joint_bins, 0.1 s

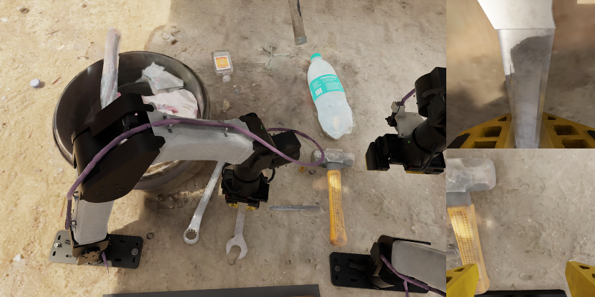R joints -3 70 57 -73 -1 -4, 197 -320 131, 7 1 -100, 0 -100 -1, 68. L joints -64 115 79 -59 9 -58, 127 -11 24, -18 1 -98, -9 -100 1, 18. Camera -113 12 734, 48 4 -88, 8 -100 -1

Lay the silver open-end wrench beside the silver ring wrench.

128 128 128 128 128 128 184 128 128 128 128 128 128 0
